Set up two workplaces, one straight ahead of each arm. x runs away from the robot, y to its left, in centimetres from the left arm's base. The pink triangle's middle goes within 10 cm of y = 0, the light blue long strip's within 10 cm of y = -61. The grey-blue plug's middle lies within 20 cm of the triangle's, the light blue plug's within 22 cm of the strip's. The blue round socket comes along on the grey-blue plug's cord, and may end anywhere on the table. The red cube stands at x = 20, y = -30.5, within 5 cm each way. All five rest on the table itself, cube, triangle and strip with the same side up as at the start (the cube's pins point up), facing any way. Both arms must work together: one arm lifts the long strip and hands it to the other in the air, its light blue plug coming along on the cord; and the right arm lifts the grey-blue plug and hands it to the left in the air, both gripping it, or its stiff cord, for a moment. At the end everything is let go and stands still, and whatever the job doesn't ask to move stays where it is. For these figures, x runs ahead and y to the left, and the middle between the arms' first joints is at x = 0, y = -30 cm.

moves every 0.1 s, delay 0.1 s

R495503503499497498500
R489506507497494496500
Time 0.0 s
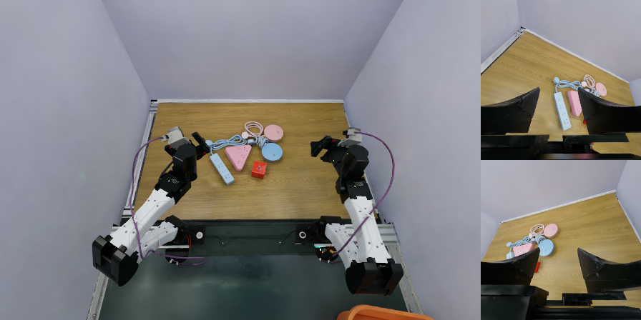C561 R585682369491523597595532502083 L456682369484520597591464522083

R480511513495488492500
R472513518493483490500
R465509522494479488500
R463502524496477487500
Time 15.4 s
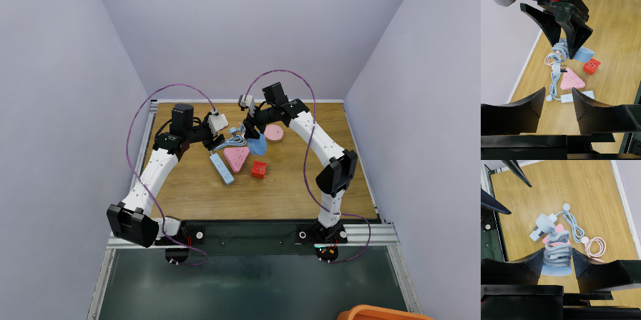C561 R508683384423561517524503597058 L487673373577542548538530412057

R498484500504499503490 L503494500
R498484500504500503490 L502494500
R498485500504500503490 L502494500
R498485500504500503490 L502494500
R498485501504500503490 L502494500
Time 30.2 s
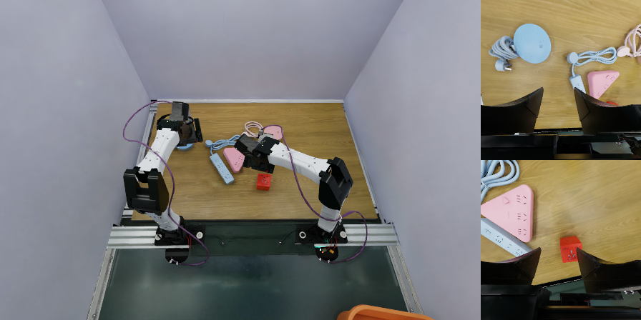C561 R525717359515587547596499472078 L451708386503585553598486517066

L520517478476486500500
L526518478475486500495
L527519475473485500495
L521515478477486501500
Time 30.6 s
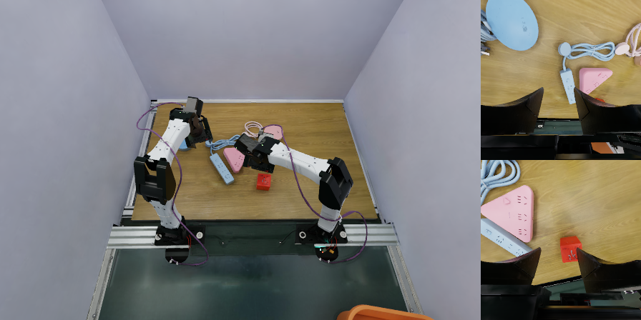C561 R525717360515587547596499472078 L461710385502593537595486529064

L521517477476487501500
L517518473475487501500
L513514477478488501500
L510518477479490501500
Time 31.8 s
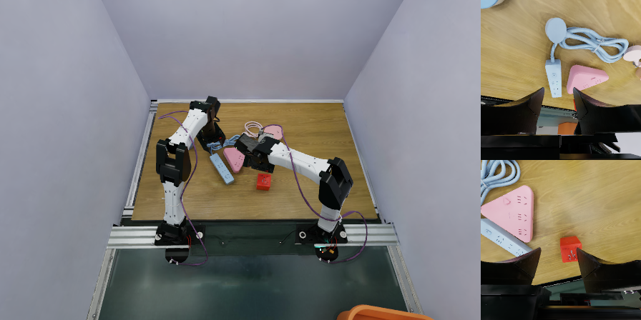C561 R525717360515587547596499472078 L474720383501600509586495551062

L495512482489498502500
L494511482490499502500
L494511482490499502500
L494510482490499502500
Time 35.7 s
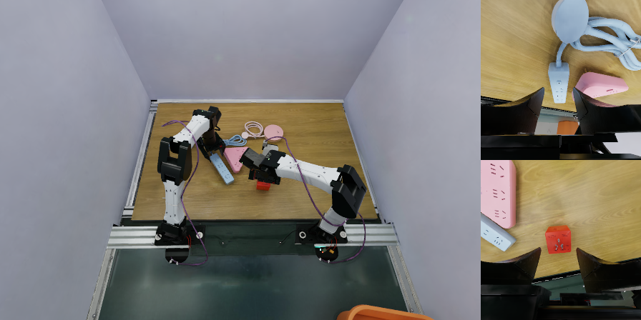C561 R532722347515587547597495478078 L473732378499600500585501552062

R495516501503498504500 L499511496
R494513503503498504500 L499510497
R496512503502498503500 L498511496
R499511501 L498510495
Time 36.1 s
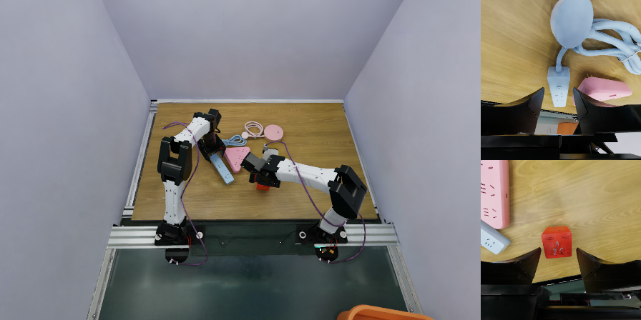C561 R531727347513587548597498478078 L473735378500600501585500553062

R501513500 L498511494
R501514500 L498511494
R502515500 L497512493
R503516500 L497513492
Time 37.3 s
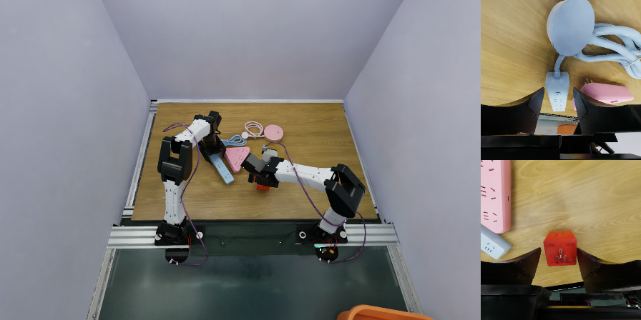C561 R530731349510586550598501478078 L474738378500600502585499553062

R504510496 L497507492497499501500
R504510496 L497507492497499501500
R504510496 L497507492
R504510495 L497507492
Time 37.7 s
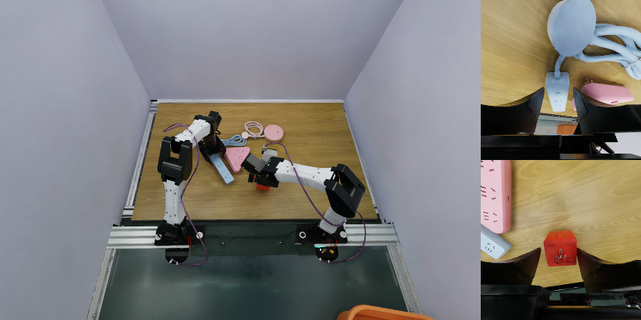C561 R530731349510586550598501479078 L474738378500600502585499553062

R503508496 L497507492497500501500
R501505497 L497507492497500501500
R499502499 L497505492
R499502499 L498504494
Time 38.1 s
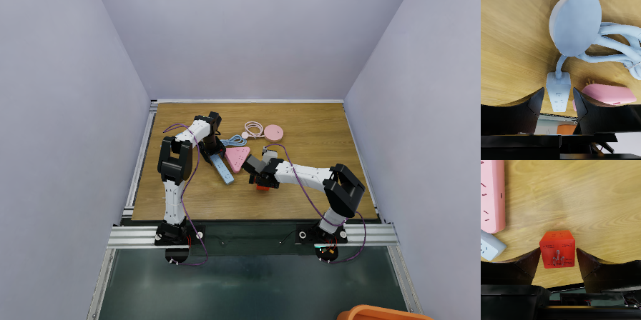C561 R531733348511586549598499479078 L473739378500600501585499553062

R500502498 L498504495
R500502498 L498503495
R500502498 L498503495
R500502498 L498503495
R500502498 L498503495
R500502498 L498503495
R500501498 L499503496
L499502497
hold
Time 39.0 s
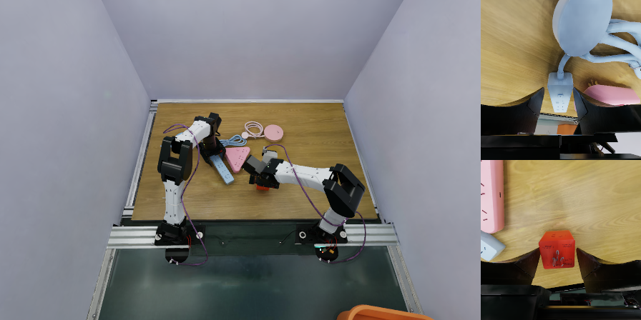C561 R532733348511586549598499480078 L473740377499600500585500553062

hold
hold
R499500499500500501460 L500500499500500500460
R499500499500500501460 L500500499500500500460
R499500499500500501460 L500500500500500500460
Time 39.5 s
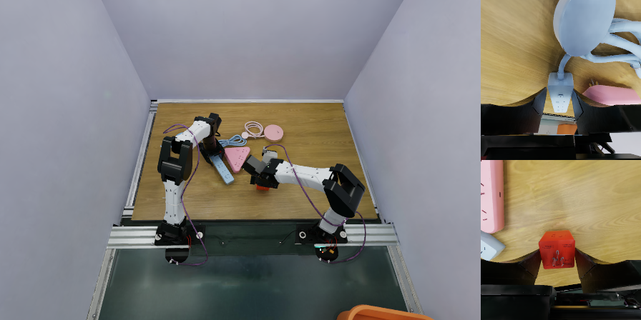C561 R532733348511586549598499480065 L473740376500600500585500553047

R499500499500500501460 L499500499499500500460
R499499499500500501460 L499500499499500500460
R499500499500500501460 L499500499499500500460
hold
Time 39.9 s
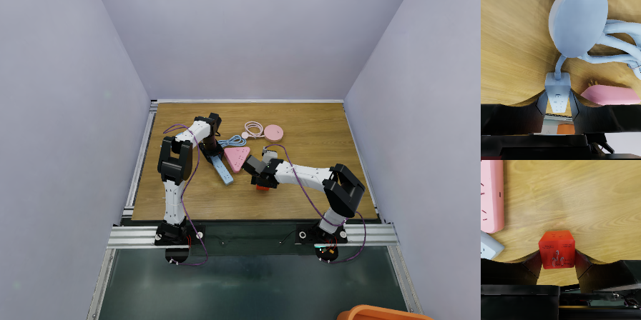C561 R532733348511586549598499480061 L473740377500600500585500553042

hold
R497490498 L500489499501500498490
R495480497500499501490 L500478498503501495490
R484470492500496500490 L499464498506501491490
R474461488500493500490 L499450498508501488490
R460467484501489502490 L497437500511498486490
R456481480501486501490 L497429501514495487490
R470496482499490499490 L498441499512495489490
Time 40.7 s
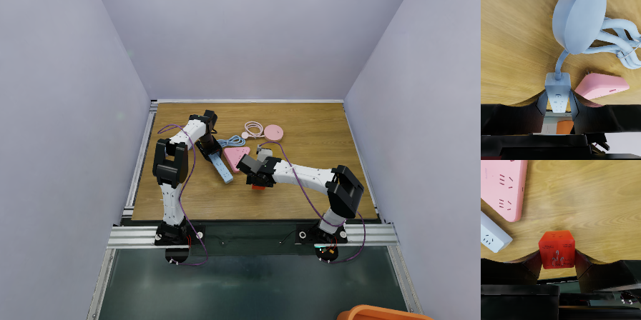C561 R524725345506586550599501487061 L473732376508600505583491554042

R480508487499494497490 L498443497511494490490
R485510493 L499445497511492490490
R486506497 L499451497510492490490
R487506499 L498445498512491490490
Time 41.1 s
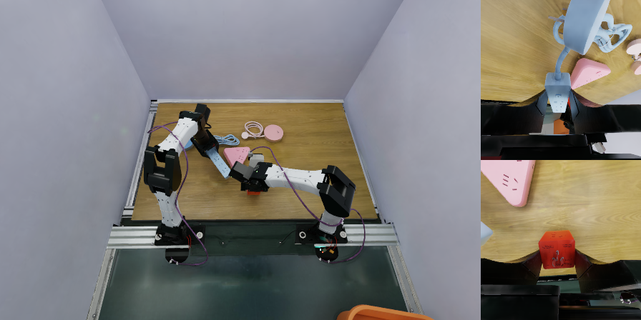C561 R519730341506587548600497494061 L471720376514598513580481557042

R488506501502500503490 L498440498513490489490
R490504502502500503490 L499446499512491489490
R493507501 L499443500513491489490
R494509500 L500441501514491489490
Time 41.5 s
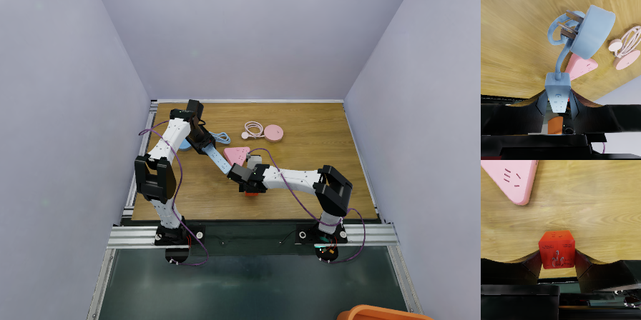C561 R517732341504587549600498495061 L470709375518596521573473562042

R495507500 L501445502513492489490
R495504500 L502447504513493490490
R495504500501500501517 L503455506512495491490
R495503500501501501517 L504462507512497493490
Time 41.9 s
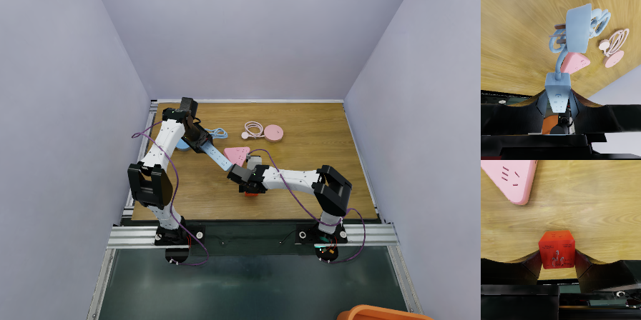C561 R517733341504587549600498495061 L469702373520594526567467566042

R495503499501500501517 L504467507511498494490
R496502499 L504469507511499494490
R497502499 L504469507511499494490
R498502498 L504469507511500494490
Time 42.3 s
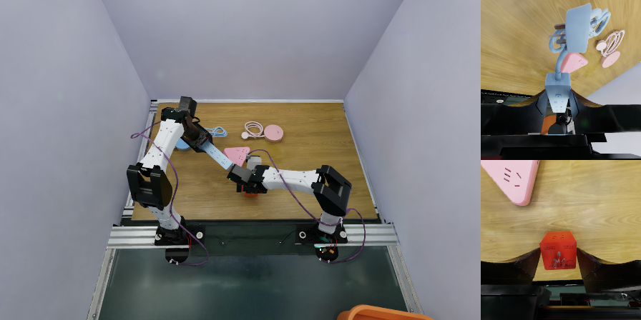C561 R516734341503587550600500495078 L469701373521594526566466567042

R498502498 L504469507511500495490
R499502498 L503469507511500495490
R498501498 L503469507511500495490
R498491496 L503469507511500495490
R498480493 L503469507511500495490
R499466490 L503469507511500495490
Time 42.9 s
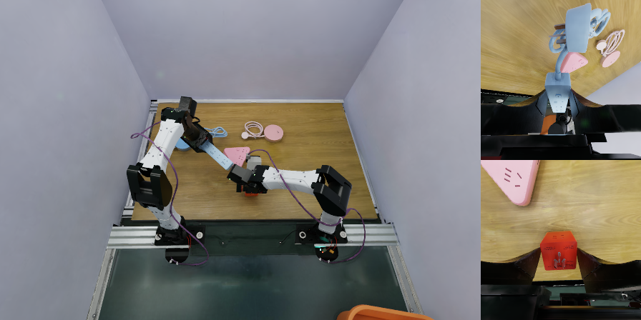C561 R516734341503587549600499495078 L469701373521594526566466567042

R497451489 L503471507511500495490
R496444490 L503477507508500496490
R498438491505497501500 L503489505505500498490
R502436491508494499500 L503499506
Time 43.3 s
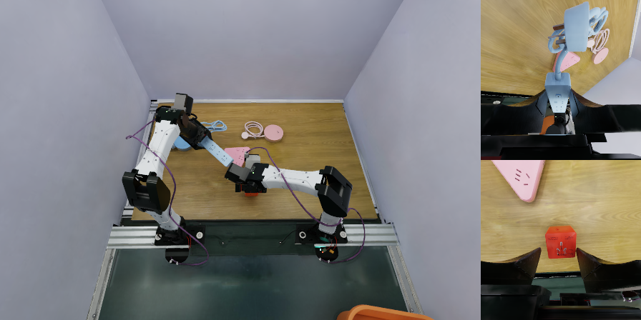C561 R515726339503587549600498496078 L469693374525591534564458564042

R504438492509491497500 L502504504
R505437496512488496500 L502504504
R507436499514486495500 L502504504
R508438501514486495500 L502504504
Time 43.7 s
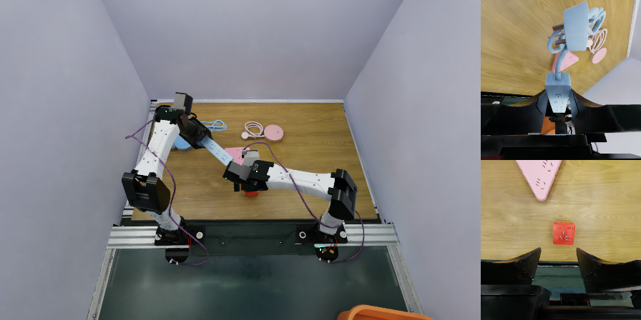C561 R513712336499585553600498505078 L469692374525590535564458564042

R506435501515485495500 L502504504
R505434502516484495500 L502504504
R505440502515486495500 L502504504
R500440505516484494500 L502504504
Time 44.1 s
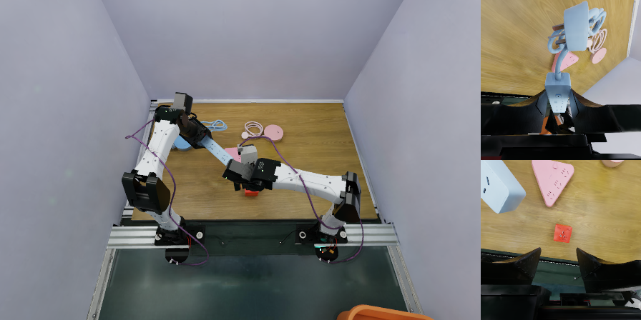C561 R512698336493579561598494519078 L469692374525590535564457564042

R496440508518482494500 L501504503
R486443512519480494500 L500504502
R479450515520479493500 L500505501
R470461520520479493500 L500505501
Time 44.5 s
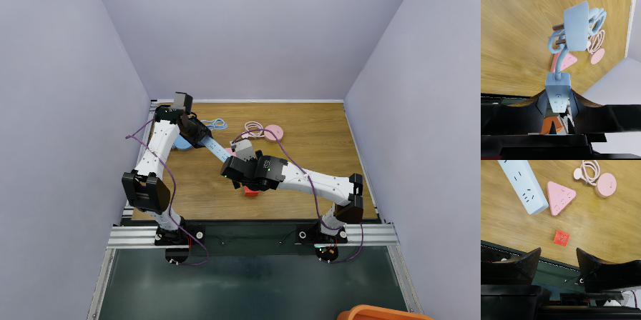C561 R509685337485572568593486535078 L469692375525590536564456564042

R460470524520479494500 L501505500
R463480520516484495500 L501505500
R459482521516484496500 L501505500
R456479522516484498500 L500505500
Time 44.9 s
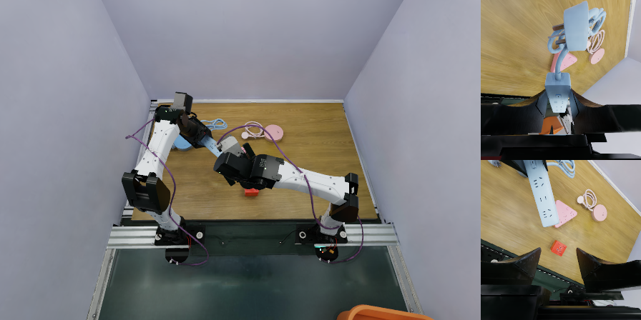C561 R501681342477565573583474550078 L469692375525590536564456564042

R460477521515486501500 L500505500
R460479522516486501496 L500505500
R464481521515487502500 L500505500
R469482518512489502500 L500505500
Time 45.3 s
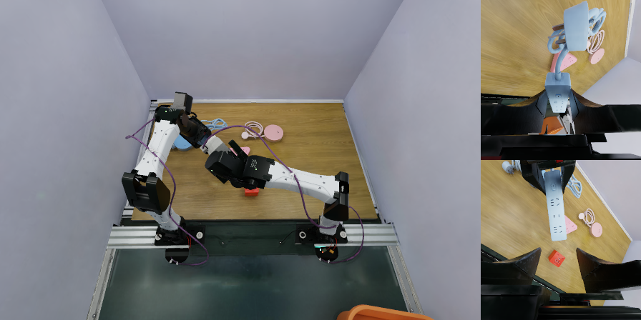C561 R491680347468558575573464558076 L469692375525590537564456563042

R475490517510491502500 L500504500
R480497517507493501500 L500504500
R483501516506494502500 L500504500
R485502514505495502500 L500504500
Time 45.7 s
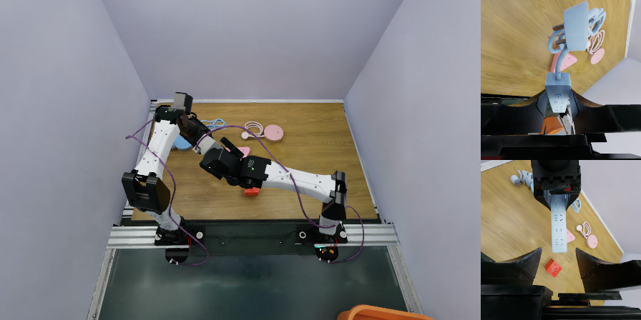C561 R486678351462551577567458561074 L469692375525590537564456564042

R486503511504495502500 L500504500
R487499508503496503500 L500504500
R488498508503497503500 L500504500
R490500509503497503500 L500504500
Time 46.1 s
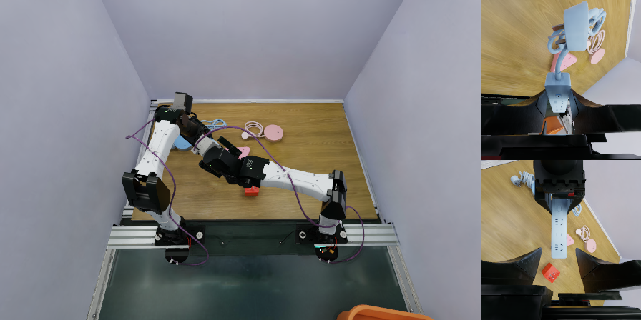C561 R484680353459550577564456563074 L469692375525590536564456564042

R491503509503497503500 L500502500
R492503509502497502500
R492498506502498503500
R491492505502499505500
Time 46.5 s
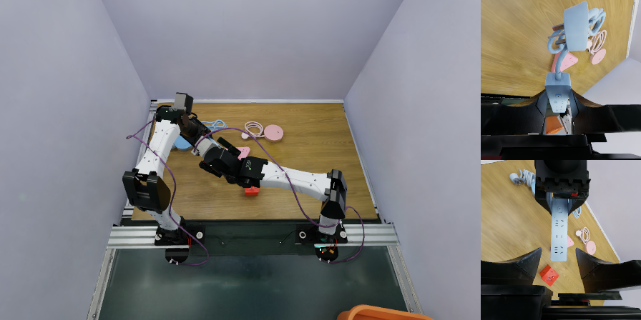C561 R484683355459550576562454564074 L469693375525590535564457564042

R492492503501499505500
R493494503501499504500
R494495502501499504500
R494494503501500504500
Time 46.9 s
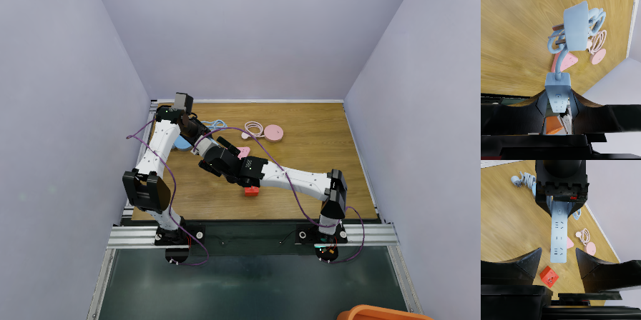C561 R483682355457549576562454564074 L469693375525590535564457564042

R494494503501500504500
R494493503501500504500
R495493503501500504500
R494493503501500504500
R494493503501500504500
R495493503501500504500
R494493503501500504500
R494493503501500504500
R495493503501500504500
R495493503501500504500
R495493503501500504500
R495493502501500504500
R495493503501500504500
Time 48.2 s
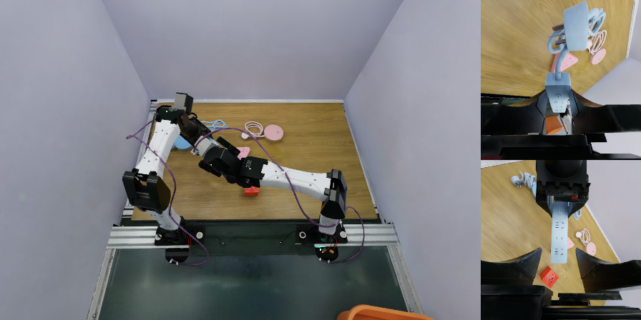C561 R483683355457548576562454564074 L469693375525590535564457564042

R495494502500500503500
R496494502
R496495502
R496494502
R496494502
R496494502
R495501508
R494508514
R493514520
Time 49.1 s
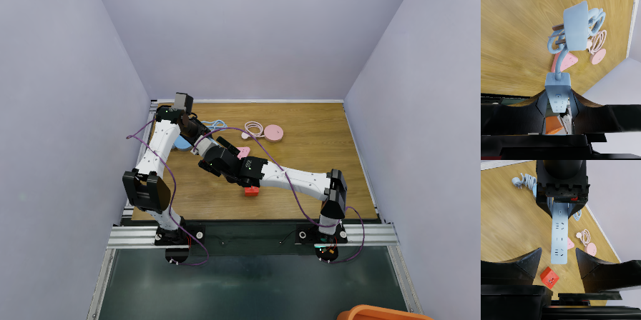C561 R482683356457548576562455564074 L469693375525590535564457564042

R492518521
R492518516
R491516512
R491511510501498502500
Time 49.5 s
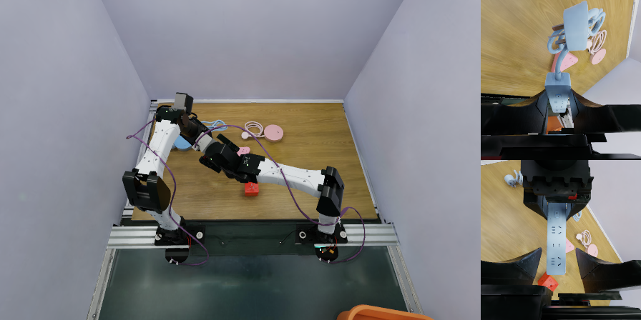C561 R482688362458549577563455563074 L469693375525590535564457564042

R492508509501499503500
R494507508
R494507508
R494508507
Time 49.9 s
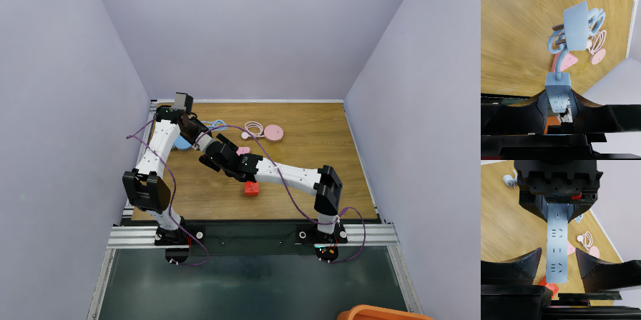C561 R481690364457548577563455563074 L469693375525590536564457564042

R495508507
R495509507
R496508506
R496506504
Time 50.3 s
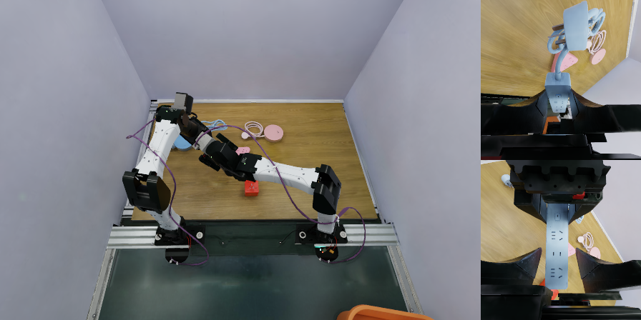C561 R480692366457548577563456563074 L469693375525590536564457564042

R496504502
R496502501
R496502501
R497502501
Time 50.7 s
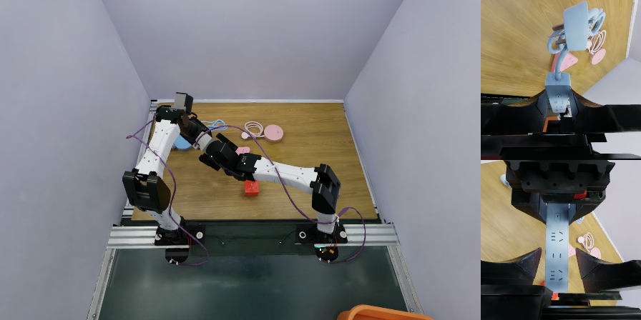C561 R480693367457547577563456563074 L469693375525590536564457564042

R497502501
R497502501
R497502501
R497502501
R497502501
R498502501
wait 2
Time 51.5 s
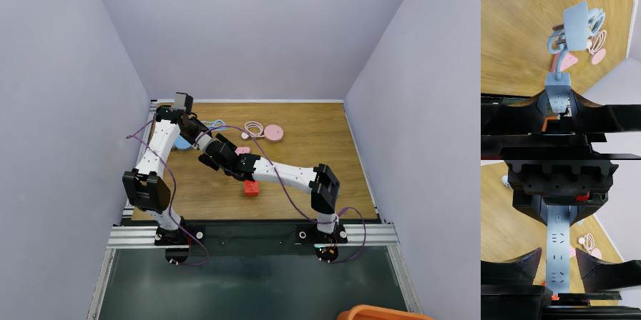C561 R479693367456547576563456564074 L469693375525590535564457564042

hold
hold
R500500500500500500460
R500500500500500500460
R500500500500500500460
